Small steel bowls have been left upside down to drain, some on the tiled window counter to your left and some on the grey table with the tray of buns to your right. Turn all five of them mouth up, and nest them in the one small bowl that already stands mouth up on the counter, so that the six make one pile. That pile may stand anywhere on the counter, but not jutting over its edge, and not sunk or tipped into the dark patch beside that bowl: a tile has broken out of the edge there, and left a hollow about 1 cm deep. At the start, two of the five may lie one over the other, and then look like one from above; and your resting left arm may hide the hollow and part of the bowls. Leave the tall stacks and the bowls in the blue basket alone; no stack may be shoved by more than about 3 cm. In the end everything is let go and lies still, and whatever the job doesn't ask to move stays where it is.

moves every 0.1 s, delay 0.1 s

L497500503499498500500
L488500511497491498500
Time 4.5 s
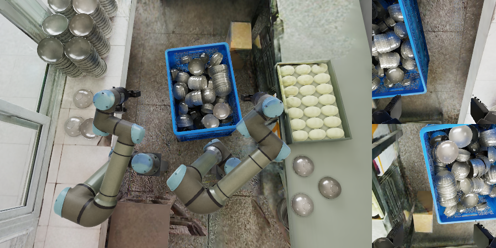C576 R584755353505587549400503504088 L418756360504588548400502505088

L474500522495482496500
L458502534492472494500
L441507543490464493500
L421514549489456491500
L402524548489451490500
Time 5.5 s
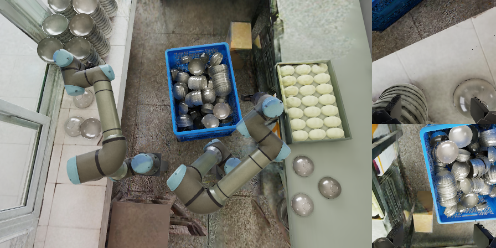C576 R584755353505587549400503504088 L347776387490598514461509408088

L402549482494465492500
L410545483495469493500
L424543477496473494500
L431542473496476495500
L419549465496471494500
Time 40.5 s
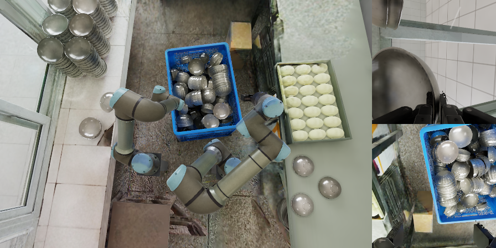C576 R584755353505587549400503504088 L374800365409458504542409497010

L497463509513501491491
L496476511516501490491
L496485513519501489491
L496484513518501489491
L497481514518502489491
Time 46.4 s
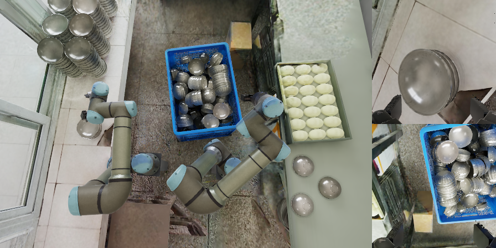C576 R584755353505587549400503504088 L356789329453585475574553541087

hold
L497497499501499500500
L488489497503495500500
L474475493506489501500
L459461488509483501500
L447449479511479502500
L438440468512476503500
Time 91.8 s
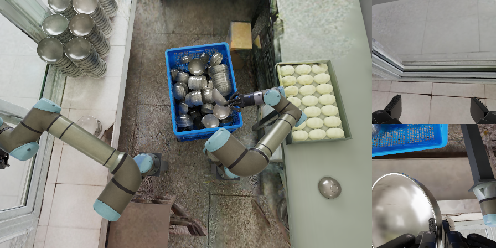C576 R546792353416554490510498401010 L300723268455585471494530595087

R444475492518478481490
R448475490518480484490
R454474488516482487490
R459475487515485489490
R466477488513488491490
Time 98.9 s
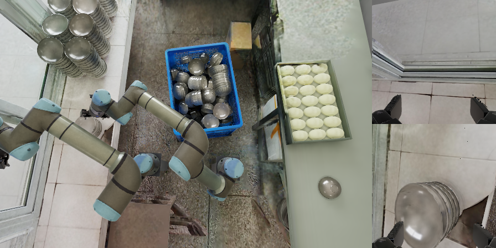C576 R362781330449586491585552507087 L300723268455585471494530595087

R569509571484523493500
R583510577481527493500
R597511580479530493500
R610511579476534494500
R621509573473537494500
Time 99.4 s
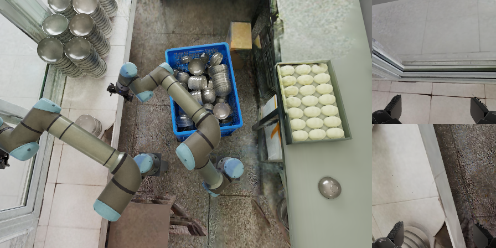C576 R397786363454588486584538461087 L300723268455585471494530595087

R629507565471540495500
R634506555469542496500
R638505544468544498500
R637502532467546499500
R635500520466547501500
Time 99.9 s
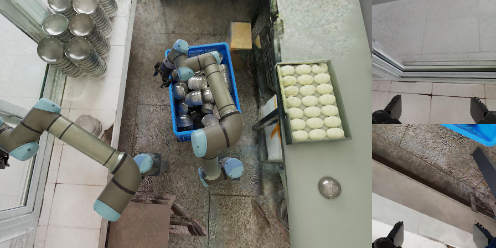C576 R462790391446580476535495406087 L300723268455585471494530595087

R629497509466547504500
R623496500466547506500
R614494492466547508500
R605493486467546510500
R595492482469544512500
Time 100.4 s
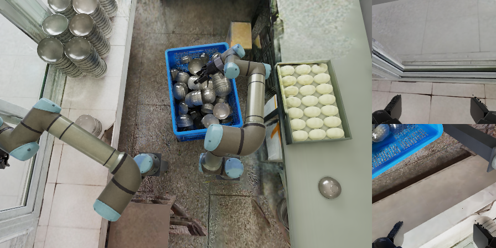C576 R512789392426565483475450417087 L300723268455585471494530595087

R586491480471542514500
R576491479472540515500
R568491479474537516500
R559492480477534515500
R552493482480531515500
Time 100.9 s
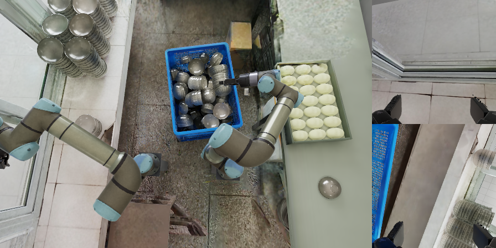C576 R548785383411544511454415473087 L300723268455585471494530595087

R543494483483527514500
R536495486487523513500
R528496488490518511500
R520497492493513508500
R511498495495508505500
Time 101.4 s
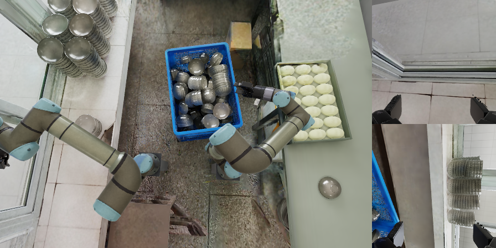C576 R566783377412532536469405509087 L300723268455585471494530595087

R504499498498503502500
hold
hold
hold
hold
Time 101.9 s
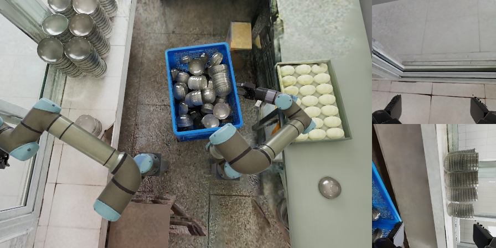C576 R568782376413530539473405513087 L300723268455585471494530595087

R510503500499501499500
R539510501497503495500
R584522499493506490500
R631535491489509485500
R598527490491507489500
R622535476488510486500
R656546452483515482500
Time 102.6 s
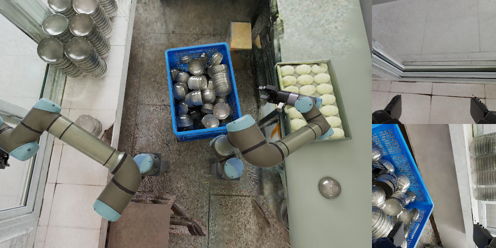C576 R608793373424549542459413528087 L300723268455585471494530595087

R643541456485514484500
R651546430481518484500
R672553395476523482500
R656547402479521484500
R644545378478523485500
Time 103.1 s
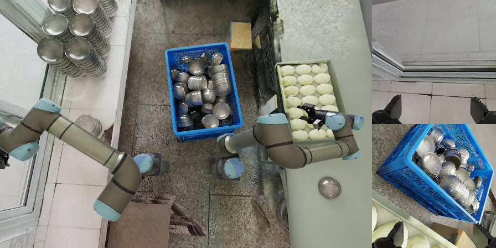C576 R679814342453579540452439563087 L300723268455585471494530595087

R577524427488514492500
R627539360477526486500
R564521420487515493500
R603533352478526487500
R586530341478527488500
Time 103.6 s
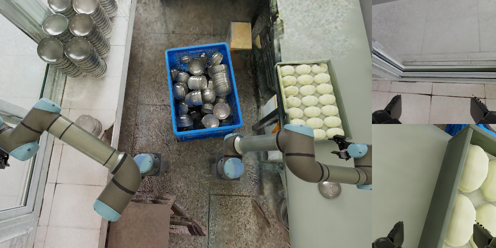C576 R726829294479595525467469589087 L300723268455585471494530595087

R576526357481524490500
R548519378485520493500
R533514397487517494500
R531514394487518493500
R512506453494508497500
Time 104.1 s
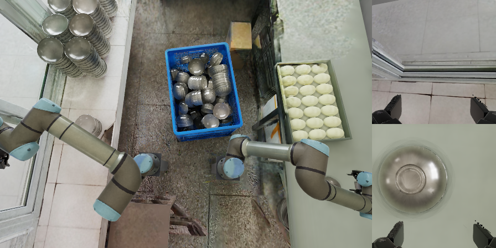C576 R753838236498600503497497600087 L300723268455585471494530595087

R502502488
R500501499
hold
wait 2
R502525500
R502571500
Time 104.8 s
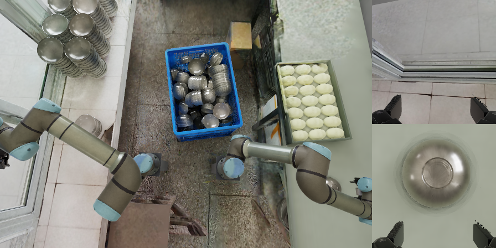C576 R755840229500600500501500600087 L300723268455585471494530595087

R500590500
R498561501
R499519500
hold
hold
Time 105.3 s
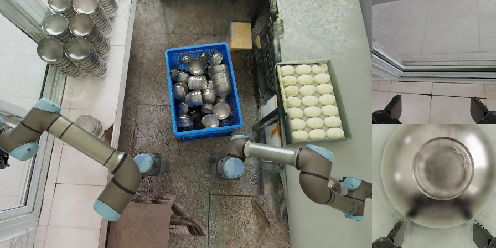C576 R755863229500600500501500600087 L300723268455585471494530595087

hold
R494500500
R488500500
R483499500
R486496500
R486496500
R485497500
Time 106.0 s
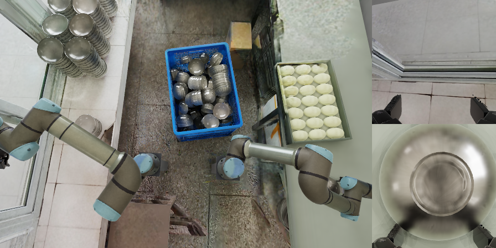C576 R749864229499600500501500600087 L300723268455585471494530595087

R484497500
R485497500
R486496500
R485497500
R484497500
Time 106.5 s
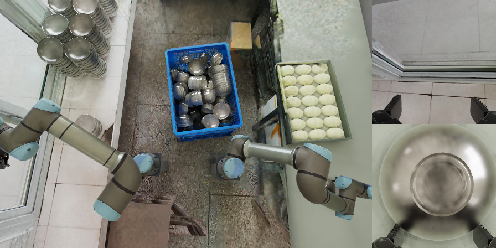C576 R742864229499600500501500600087 L300723268455585471494530595087

R485497500
R486497499
R485497500
R484497500
R485497500
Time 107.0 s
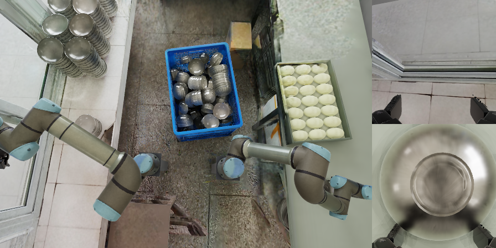C576 R735864230499600500501500600087 L300723268455585471494530595087

R486497499
R485498500
R484497500
R486497500
R486497499
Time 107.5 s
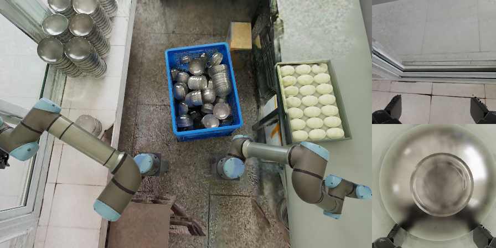C576 R728864230500600500501500600087 L300723268455585471494530595087

R485498500
R484498500
R486497500
R486497500
R485497500
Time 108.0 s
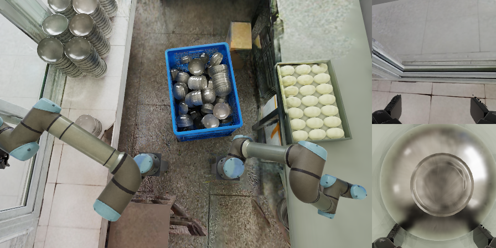C576 R721864230500600500501500600087 L300723268455585471494530595087

R484498500
R485498500
R485498500
R485497500
R484497500
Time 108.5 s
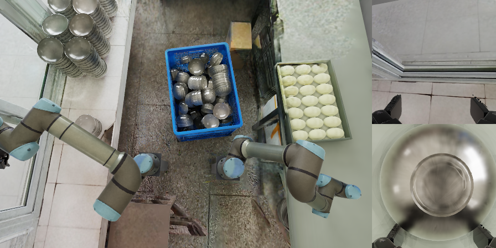C576 R713864230500600500501500600087 L300723268455585471494530595087

R486498500
R485498500
R485498499
R484497500
R486498500
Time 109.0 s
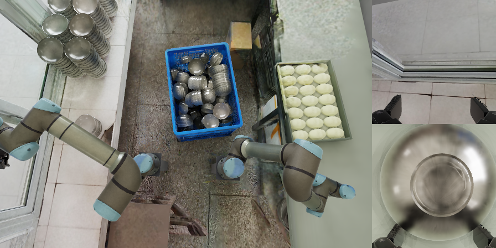C576 R707863230500600500501500600087 L300723268455585471494530595087

R486498500
R485498500
R484498500
R485498500
R485498499
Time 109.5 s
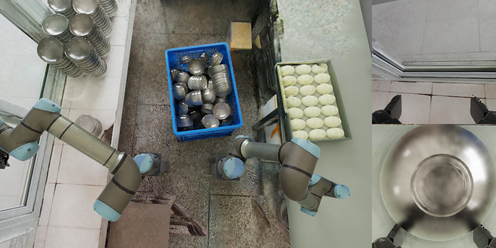C576 R700863230500600500501500600087 L300723268455585471494530595087

R485498500
R484498500
R486498500
R486498500
R485498500
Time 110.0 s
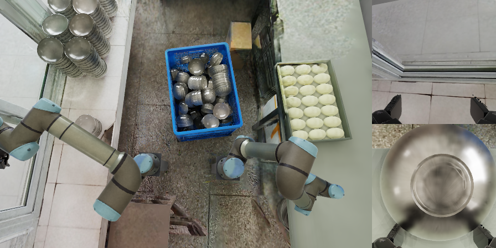C576 R693863230500600500501500600087 L300723268455585471494530595087

R484498500
R485498500
R494478500
R501458499
R500448490505498500473
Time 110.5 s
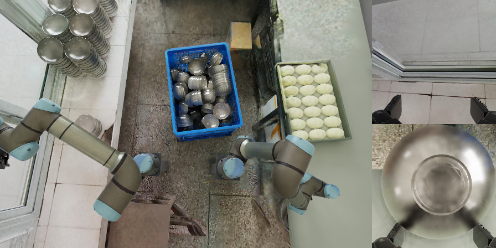C576 R687860230499600500501500600087 L300723268455585471494530595087

R493455483510496501473
R486461474514493500474
R484463474515493499489
R482462474516493496500
R481459475516494495500
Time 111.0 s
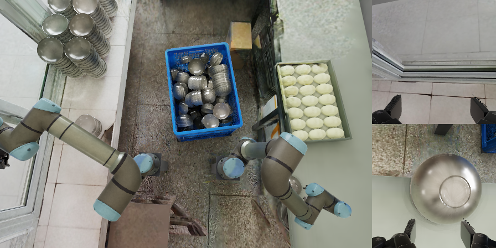C576 R682841222498598517493483598060 L300723268455585471494530595087

R481456477516494492500
R480454478515495491500
R488470486510497493500
R495485493504499497500
hold
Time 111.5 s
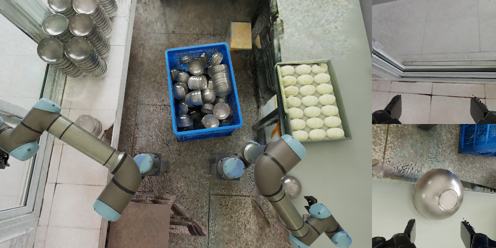C576 R675825213506592538483463591060 L300723268455585471494530595087

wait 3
R498505500501500500500
R491520500507500501500
R480541501516501502500
R469559503526503502500
R461569508533505500500
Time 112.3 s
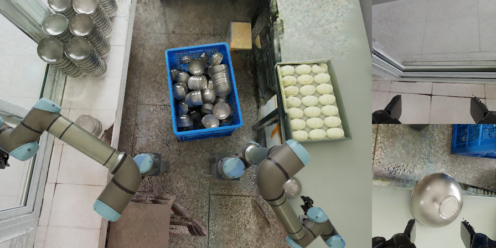C576 R669836213505585553485448584060 L300723268455585471494530595087

R457570515539508497500
R457565523543513492500
R461555529546519488500
R468543531546525483500
R477528528543531481500
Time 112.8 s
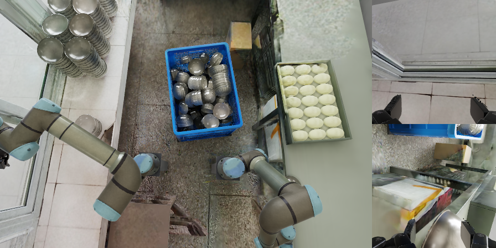C576 R652862221524540588489411543060 L300723268455585471494530595087

R486515522540536480500
R495505513536540481500
R500498504532540483500
R503494496527539486500
R503492491523535489500
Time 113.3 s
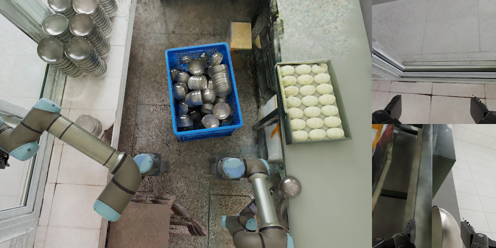C576 R648867228573477564472404498060 L300723268455585471494530595087

R504492488518531492500
R503494489514523495500
R502496492508514497500
R500498497504506499500
hold
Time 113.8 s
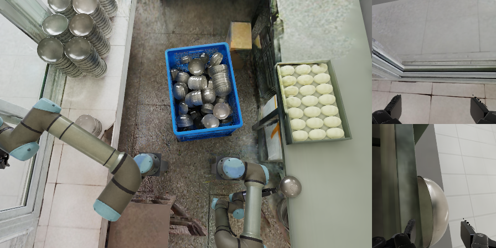C576 R649864224587458525459409489060 L300723268455585471494530595087

hold
hold
hold
R506495501
R513491503
R518487505
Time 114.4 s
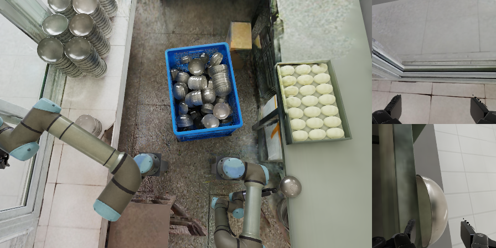C576 R650863224588458524459409488060 L300723268455585471494530595087

R517487505
R517486504
R517486504
R514490503
R510492503
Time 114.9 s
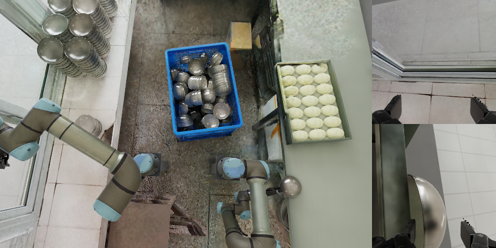C576 R658857227588458524459409488060 L300723268455585471494530595087

R505496501499500500460
R503497501499500500460
R500499500499500500460
R500500500500500500460
R500500500500500500472
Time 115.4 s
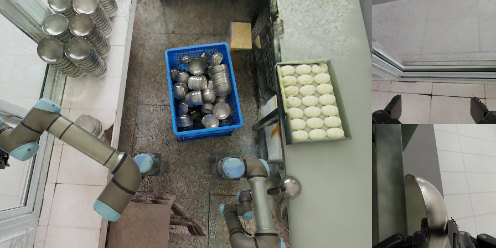C576 R660855227588458524459409489026 L300723268455585471494530595087

R500500499500500500475
R500500500500500500475
R501492500500500500476
R502484500
R503477500
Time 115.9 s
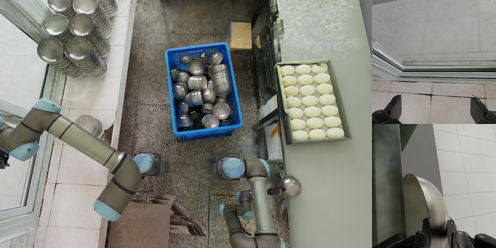C576 R660854227587458524459409489023 L300723268455585471494530595087

R504476501500500500478
R505476502500500500481
R507476502500500500483
R509478502499500500486
R510478502499500500488
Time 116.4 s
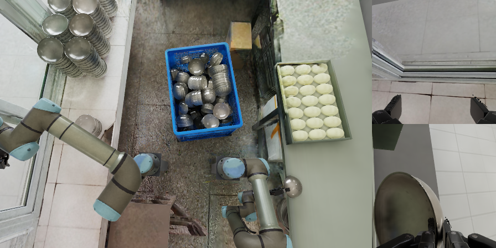C576 R662842228587458524459409489010 L300723268455585471494530595087

R511479503499500500490
R512479503500500500490
R510465509500497498490
R507451515500495497490
R505446530500489493490
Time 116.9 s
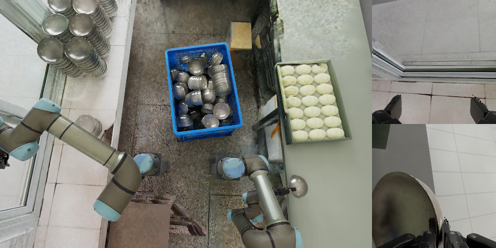C576 R666831230587457525458410488010 L300723268455585471494530595087

R506454542500485490490
R506459549501482487490
R505457549502482487490
R503455548504482487491
R501454548504482487490
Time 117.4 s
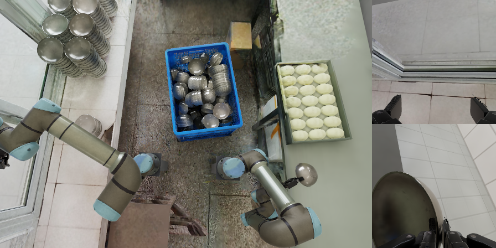C576 R669808251568441544448419473010 L300723268455585471494530595087

R500454547506483488490
R499453546506483488490
R498452545508484489491
R497451545509484489491
R498469529506490494490
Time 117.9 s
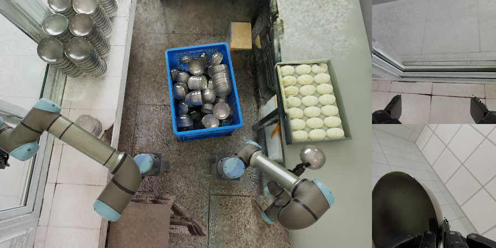C576 R668789269545427552444432453010 L300723268455585471494530595087

R500487513502495497491
hold
hold
hold
hold
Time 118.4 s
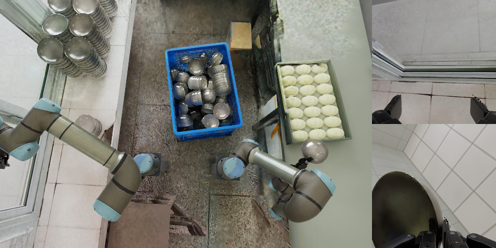C576 R668784275539424552445436447009 L300723268455585471494530595087

R499499503
R495498512499497497491
R489496524497493495491
R482494538494488491491
R475492549492485489490
R467492559491481485490
R457493565491478483491
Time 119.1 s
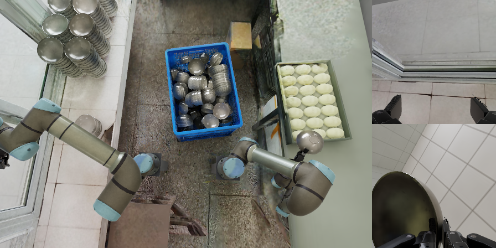C576 R661782289522425562446438443010 L300723268455585471494530595087

R447494570490474480491
R438496570490472478491
R429499569490469474491
R421502565491467472491
R414505558492465470491
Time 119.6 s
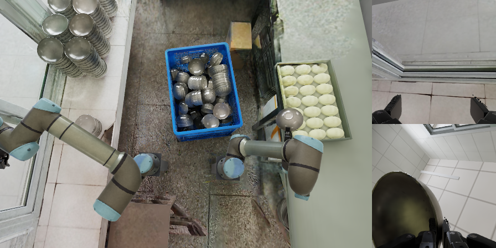C576 R635780320468437571453446430009 L300723268455585471494530595087

R410507550494464469491
R408510541496463467491
R408511533498463465491
R410512525500463464491
R414511518503464464491
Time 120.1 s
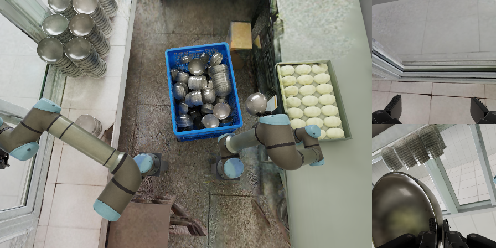C576 R594784340412474538474459412009 L300723268455585471494530595087

R419509512506464464491
R424506507510465464491
R428502505512467465491
R432497503515469468491
R436492501517471470491
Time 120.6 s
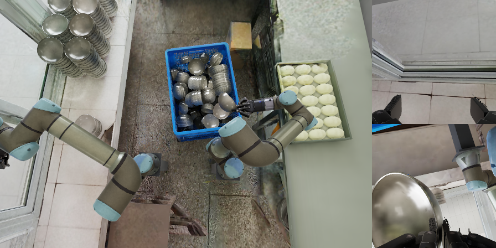C576 R559787344405527486507478403009 L300723268455585471494530595087

R438487499520472473491
R441482497521475475491
R443478495522477479491
R447474493522479482491
R450472491521481485491
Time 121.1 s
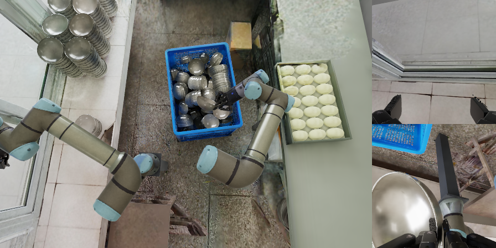C576 R532781343434568469542498409009 L300723268455585471494530595087

R455471490520484488491
R460472488518486491491
R466475488516488494491
R473478489513491495491
R480484491510494497491
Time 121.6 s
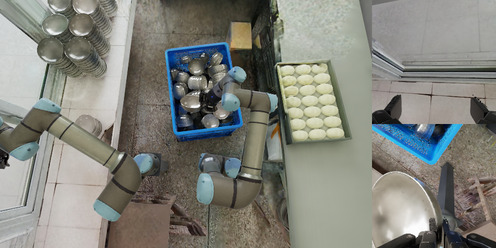C576 R513769338453585478562515423009 L300723268455585471494530595087

R488489494506496498491
R495496497503498499491
R499498500
hold
hold
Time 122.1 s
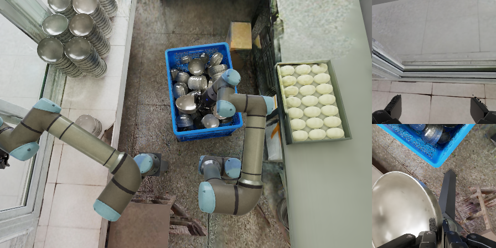C576 R509765336456588482566519428009 L300723268455585471494530595087

hold
R497500503
R491499511502497499491
R479498524505494498491
R464498536508490497491
R445498545509487497491
R425500550511485497491
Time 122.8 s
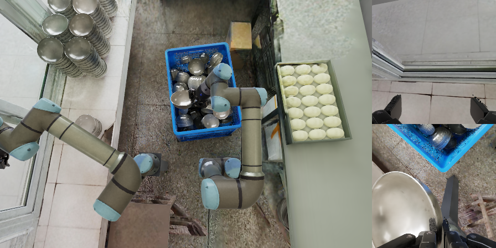C576 R500764345459590485573522435009 L300723268455585471494530595087

R403503549513484498491
R381507541515483499491
R360511527516482501491
R343515508516482504491
R395512498510488503491
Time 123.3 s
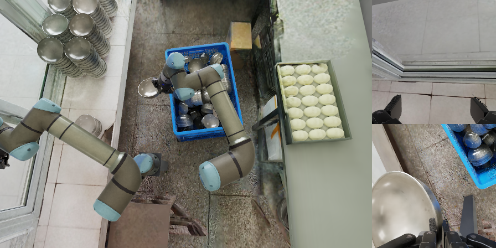C576 R450766363463593495587532462009 L300723268455585471494530595087

R391514483509488504491
R381517468509488506491
R392515469508489506491
R401517458506490506491
R400518445506490507491
